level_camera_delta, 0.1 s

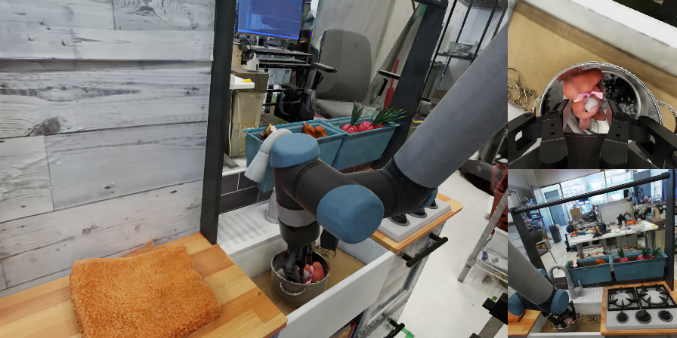R 164 454 500, 26 96 12, -40 22 -89, 44. Camera 509, 6 43 90, 99 -14 0

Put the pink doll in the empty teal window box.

R500500500500500500496
